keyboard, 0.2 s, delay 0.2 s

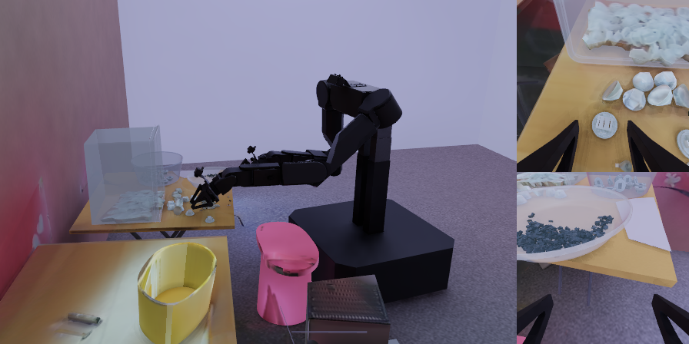R -80 771 2080, -88 37 -30, -32 0 95, 99. L -243 729 1651, -81 56 -17, -20 2 98, 49. Camera 772, 0 34 94, 100 0 0

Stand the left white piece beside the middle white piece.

R> x1
